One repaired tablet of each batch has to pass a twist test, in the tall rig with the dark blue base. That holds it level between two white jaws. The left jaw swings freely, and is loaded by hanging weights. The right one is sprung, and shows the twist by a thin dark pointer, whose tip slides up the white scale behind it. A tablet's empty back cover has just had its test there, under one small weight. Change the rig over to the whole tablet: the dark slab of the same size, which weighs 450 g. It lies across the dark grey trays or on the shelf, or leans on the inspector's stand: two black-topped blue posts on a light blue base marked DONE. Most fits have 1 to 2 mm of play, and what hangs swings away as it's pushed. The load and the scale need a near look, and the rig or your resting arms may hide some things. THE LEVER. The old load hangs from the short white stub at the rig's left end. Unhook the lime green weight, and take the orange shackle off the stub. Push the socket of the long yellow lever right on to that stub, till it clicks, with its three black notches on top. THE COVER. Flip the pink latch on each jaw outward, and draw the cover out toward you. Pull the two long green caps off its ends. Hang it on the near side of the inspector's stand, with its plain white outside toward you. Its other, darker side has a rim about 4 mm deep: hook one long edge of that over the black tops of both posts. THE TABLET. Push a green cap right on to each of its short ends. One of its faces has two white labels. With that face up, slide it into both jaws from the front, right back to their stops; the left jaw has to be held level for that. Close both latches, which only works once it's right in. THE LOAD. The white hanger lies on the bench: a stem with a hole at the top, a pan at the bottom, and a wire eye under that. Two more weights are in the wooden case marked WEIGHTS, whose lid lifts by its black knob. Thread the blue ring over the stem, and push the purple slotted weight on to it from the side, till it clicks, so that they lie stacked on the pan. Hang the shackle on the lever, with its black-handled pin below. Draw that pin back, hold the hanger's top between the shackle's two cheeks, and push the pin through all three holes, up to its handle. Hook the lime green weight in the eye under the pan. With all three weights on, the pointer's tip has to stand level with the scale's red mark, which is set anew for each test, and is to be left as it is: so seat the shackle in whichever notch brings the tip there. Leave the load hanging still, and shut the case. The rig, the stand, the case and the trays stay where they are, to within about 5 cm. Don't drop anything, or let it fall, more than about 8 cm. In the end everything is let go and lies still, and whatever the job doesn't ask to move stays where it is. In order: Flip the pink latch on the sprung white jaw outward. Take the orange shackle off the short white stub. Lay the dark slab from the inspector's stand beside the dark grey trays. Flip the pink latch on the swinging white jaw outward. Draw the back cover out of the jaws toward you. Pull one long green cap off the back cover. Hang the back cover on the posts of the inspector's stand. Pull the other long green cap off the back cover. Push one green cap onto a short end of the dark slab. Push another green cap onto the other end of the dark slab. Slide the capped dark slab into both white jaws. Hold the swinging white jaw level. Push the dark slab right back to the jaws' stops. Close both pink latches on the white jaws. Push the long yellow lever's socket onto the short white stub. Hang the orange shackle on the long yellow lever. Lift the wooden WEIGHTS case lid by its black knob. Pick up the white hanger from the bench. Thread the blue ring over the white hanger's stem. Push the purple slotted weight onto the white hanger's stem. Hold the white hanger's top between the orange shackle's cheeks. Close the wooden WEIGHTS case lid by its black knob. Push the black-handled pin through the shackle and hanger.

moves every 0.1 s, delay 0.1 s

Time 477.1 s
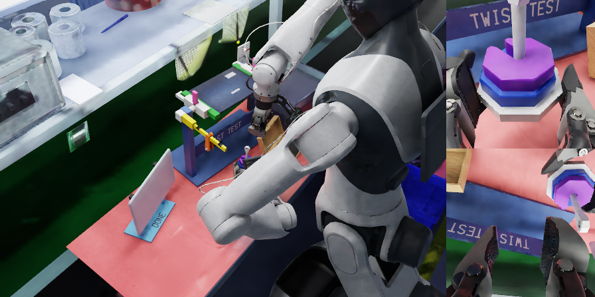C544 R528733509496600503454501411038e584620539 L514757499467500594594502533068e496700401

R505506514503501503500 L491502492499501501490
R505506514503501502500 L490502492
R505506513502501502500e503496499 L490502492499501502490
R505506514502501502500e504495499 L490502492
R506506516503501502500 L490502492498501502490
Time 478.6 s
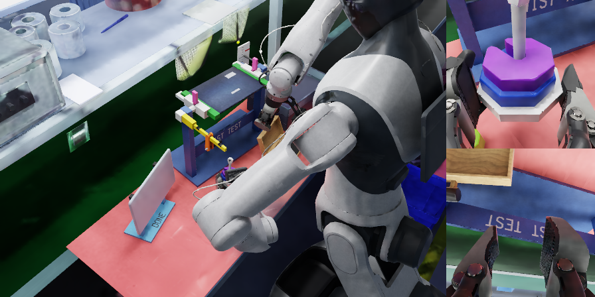C544 R533741527483597515452505413038e588618542 L500759488467503595594506532068e494692392

R505506512501500501500 L491501493
R505506512501500502500 L491502492
R506507513500501502500 L491503491498501501490
R506507513500501502500 L490503491498501502490
R506507514501501502500 L490503492498501502490
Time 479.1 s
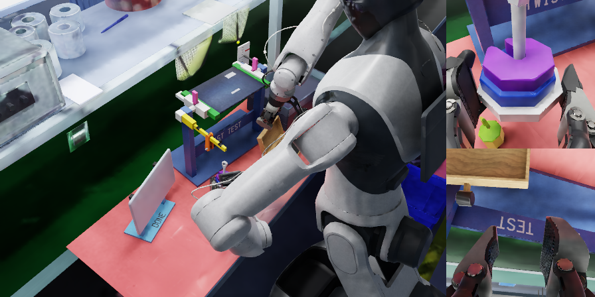C544 R535744533480596517451505413038e589619545 L496760484468504595594508532068e494689390

R507507514500501502500 L490502492
R506506513500501502500 L491502492498502501490
R506505512 L492502493498502502490e503496491
R505505510500500502500 L495502496e504499493
R505505510e506505512 L498502498
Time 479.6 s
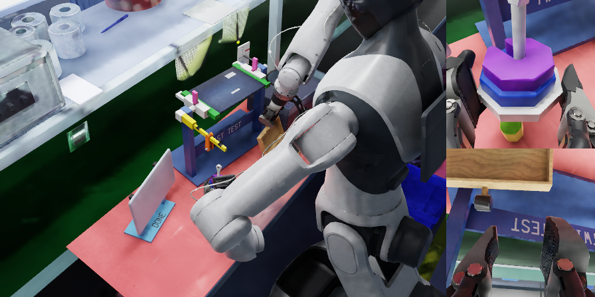C544 R538747540476595518450504413038e591621549 L491760480469505595595510530068e494687387

R506505509500501501500 L501502499
R504504508 L501502499
R504504508499501501500
R503503507
R504503507500501501500
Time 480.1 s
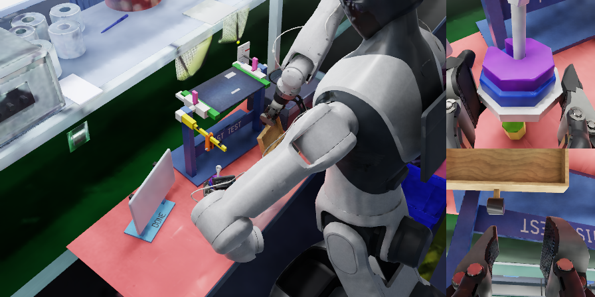C544 R539749544473595518450502414038e593622552 L490761480469505595595511530068e494687387

R503503505
R504503505
R503502505500500501500
R502502504
R503502504
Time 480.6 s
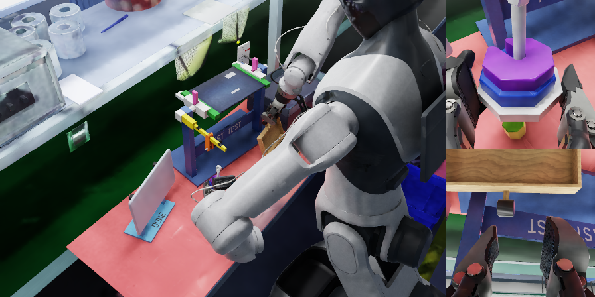C544 R541750546472594519449502414038e595623554 L490761480469505595595511530068e494686386

R502502504499500501500
R502502504
R503502504
R503502504
R502502504500501501500
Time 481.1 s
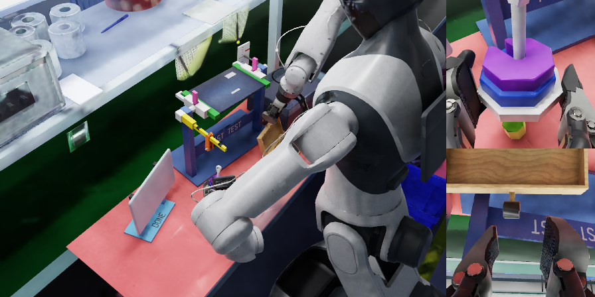C544 R541751548471594518449501414038e595623555 L490761480469505595595511530068e494686386

R502502504
R503503503
R503502504
R502501503
hold
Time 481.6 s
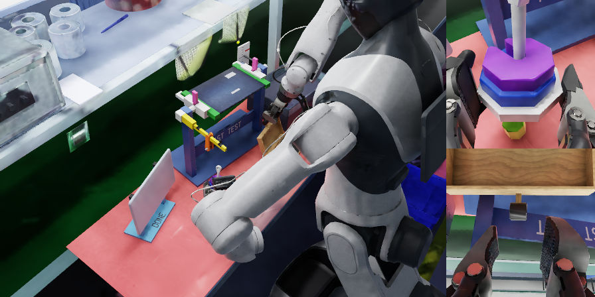C544 R542751549470594518449500414038e596623556 L490761480469505595595511530068e494686386

hold
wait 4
R498505501 L501505498
R497510502 L501511495
R496512503500500501500 L502514494
R496511502 L503512495
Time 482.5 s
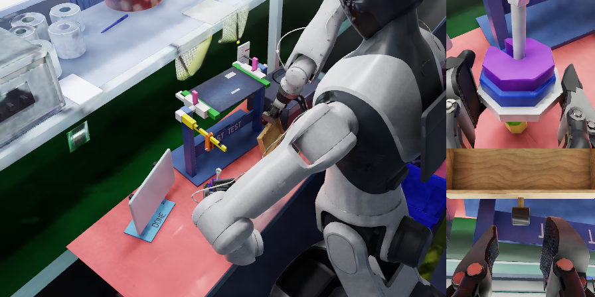C544 R541754551470594518448500414038e595625557 L490764478469506595595511530068e495688387

R496512503 L502511498
R494513503 L502511500
R494514504 L501511501
R496509502 L501507501
R499504501501500500475 L501502501
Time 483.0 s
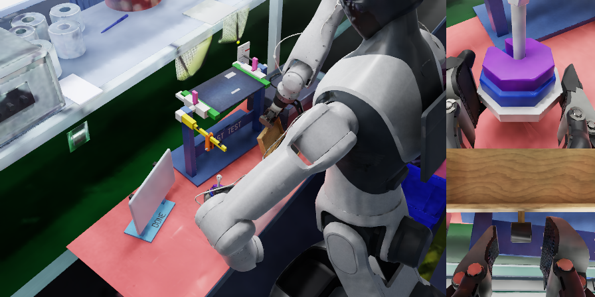C544 R539760552469594518448499414038e592630558 L491769477469506595595511530068e496692389

R499501500501499501475
R500500500501499500484
R500500500500500500495
R500501499500500500495
R500501500500500500495
R500500500500500500505 L496500503
R501500499 L491500505
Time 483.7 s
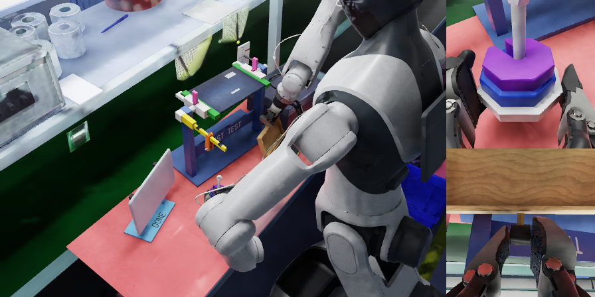C544 R539760552469593518449500414018e592631558 L491769477469506595595511530068e496693389

R505498497499500498500 L489500506
R510495494498500496500 L491499505
R513493492498500496500 L494500504
R513493492498500496500 L493500503
R511495494498500497500 L494500503e502500497
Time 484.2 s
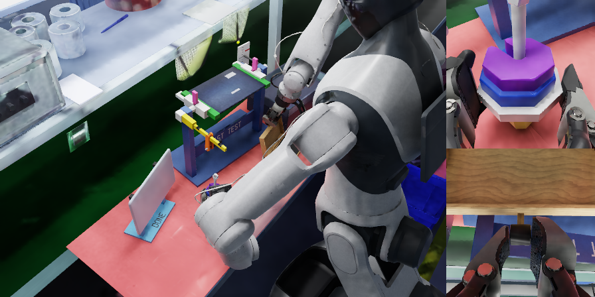C544 R542758550473595517449500414018e593628557 L488770479470506595595511530068e496693390

R511496494498500497500 L496499502e502500497
R512497493498500496500
R514497492497500495500 L499501498
R514497491497500495500e508498505
R512498493498500497500e507499505
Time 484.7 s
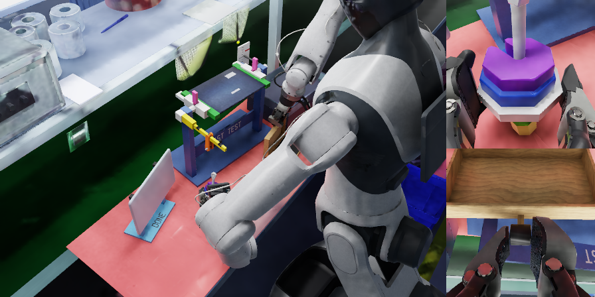C544 R548756547479597513449500414018e595625556 L486769480469505595595511530068e496693390

R511500493498501497500 L500499499
R512501493497500496500 L500497499
R514501492496500495500 L500495500
R516502491496500494500 L500494500
R513502493497500495500 L500495501
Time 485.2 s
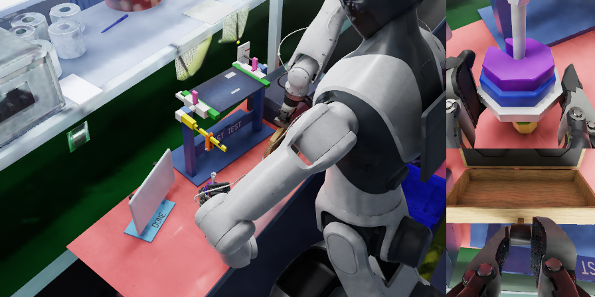C544 R553756544486599509449500414018e597625557 L486768480469506595595511530068e496692389

R512503493498500497500 L500495500
R512505493498500497500 L500494500
R513506492498500496500 L500493501
R513506492498500496500 L500493502
R511505494498500497500 L500494501
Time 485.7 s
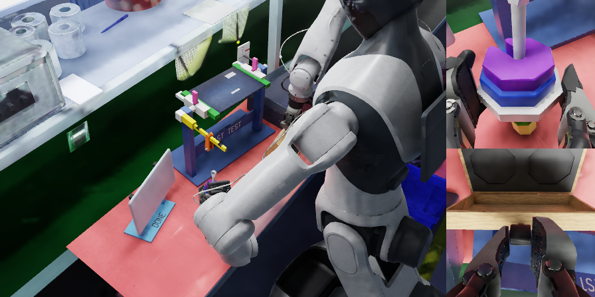C544 R560757540493600505449500414018e597625557 L487766480469506595595511530068e495690388

R509506495e502506506 L500492501
R509508495 L500491501
R509508495 L500489501
R508508496 L500490501
R506506497 L500492501
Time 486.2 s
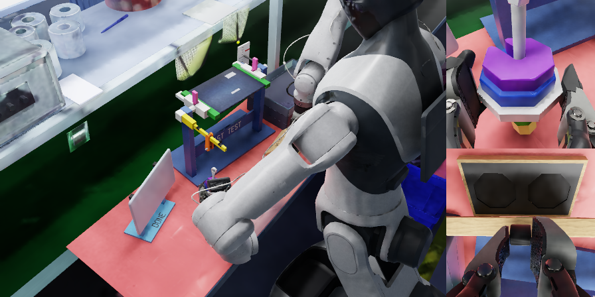C544 R565761536495600503449500414018e596628559 L487762479469506595595511530068e495687386

R505507497501500503500 L500492501
R506509497502500504500 L499491501
R507510496502500504500 L499489501
R506510497502500504500 L500489501
R505508498502500504500 L500492501
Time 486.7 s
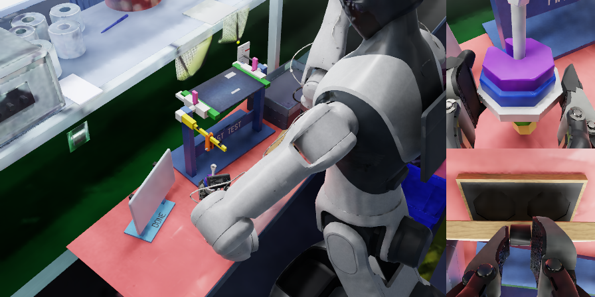C544 R569765534491599505449500414018e595632561 L487759479469506595595511530068e494684385

R504509498503501505500 L500495501
R504511498503501506500 L500498501
R505513497503500506500 L500498501
R506513498504500506500 L500498501
R504509498503500504500 L500499501
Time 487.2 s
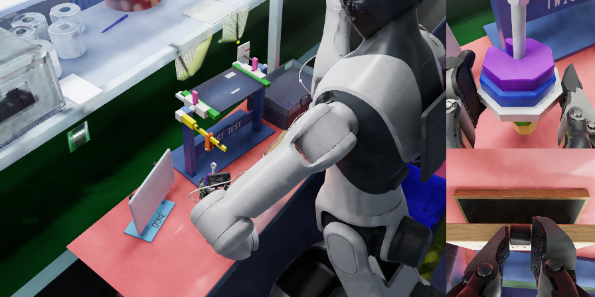C544 R572771532482598511449500414018e593640563 L487757479469506595595511530068e494683384

R503509498503500506500
R503512499505500508500e499529507
R504514498505500509500
R504511498503500507500
R503510498503500506500
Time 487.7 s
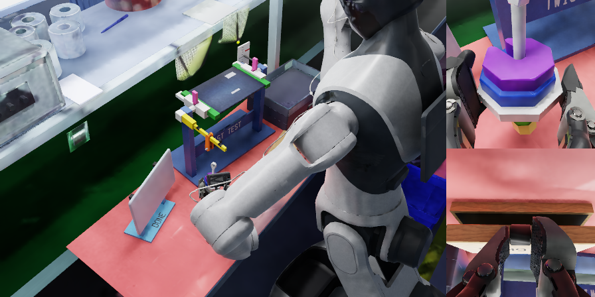C544 R573776532469593519449501414018e591653565 L487757480469506595595511530068e494683384

R502511499503500507500
R503511499503500507500
R502508499503500505500
R501505499501501501521
R501502499500500500521
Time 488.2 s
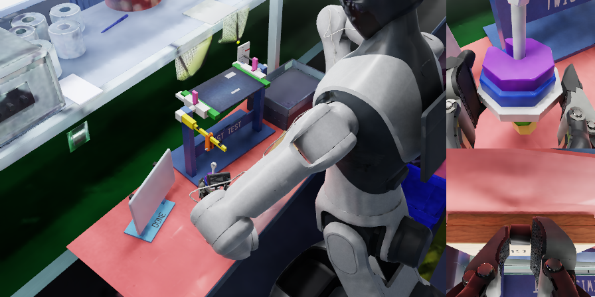C544 R574781531460589524449500414021e591663566 L487757480469506595595511530068e494683384

R498500500500500501514
hold
hold
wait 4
R500496500499500498500
R500493500498500496500
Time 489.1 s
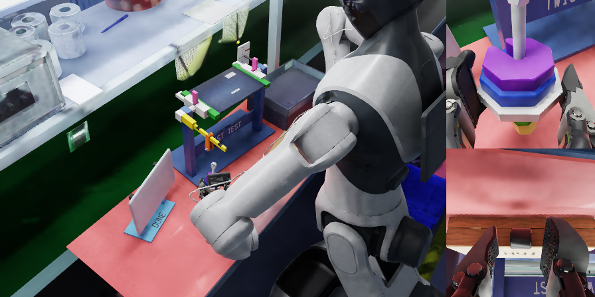C544 R574781531461589523449500414038e591663566 L487757480469506595595511530068e494683384

R499491500498500497500
R499492501499500497500
R500493500499500497500
R499493500499500498500
R500495500499500498500
